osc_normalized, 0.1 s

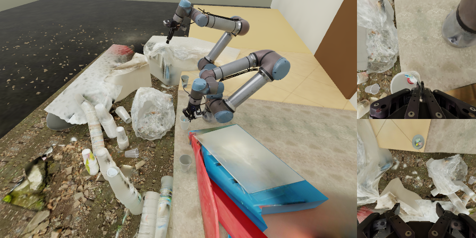R 379 -242 601, 47 2 -88, -3 100 0, 87. L 169 363 300, 14 -2 -99, -98 13 -14, 3. Camera 192 1258 1171, 5 -72 -69, -100 -6 0

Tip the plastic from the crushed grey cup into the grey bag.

[0.000, 0.000, 0.000, 0.000, 0.000, 0.000, -1.00, 0.063, -0.058, 0.066, -0.085, 0.058, 0.081, 0.99]
